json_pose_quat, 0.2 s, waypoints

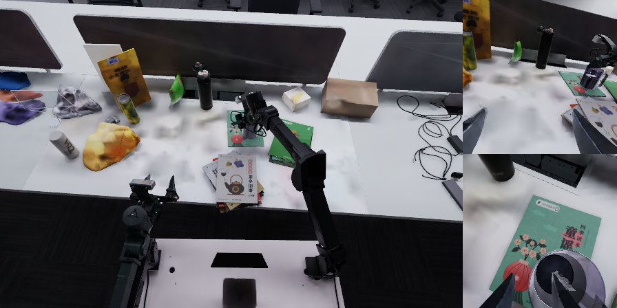R 567 -16 118, 57 28 -77, 43 -90 0, 40. L 242 281 168, 99 -12 -4, -11 -98 18, 88. Camera -166 26 978, 54 1 -84, 3 -100 1
{"right": {"position": [0.567, -0.016, 0.118], "rotation": [0.076, -0.918, -0.209, -0.328], "gripper": 0.040}, "left": {"position": [0.242, 0.281, 0.168], "rotation": [0.105, 0.722, 0.024, 0.684], "gripper": 0.088}}

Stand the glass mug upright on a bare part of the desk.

{"right": {"position": [0.575, -0.013, 0.099], "rotation": [0.076, -0.917, -0.209, -0.332], "gripper": 0.026}}
